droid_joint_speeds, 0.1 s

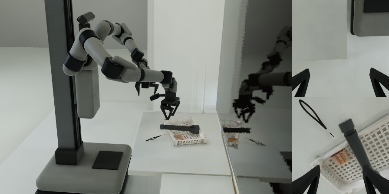R joints -59 42 -64 -94 -30 -27 -75, 442 -104 125, -1 -2 -100, 33 94 -3, 62. L joints -54 73 -75 -142 -6 57 -57, 291 175 135, -3 -2 -100, -100 1 3, 89. Camera 496 -1750 828, -10 93 -34, 99 11 0

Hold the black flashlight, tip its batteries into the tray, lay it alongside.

[0.01, -0.17, 0.09, 0.21, -0.11, -0.29, 0.00, 0.31, 0.00, 0.00, 0.00, 0.00, 0.00, 0.00, 0.00, 0.01]
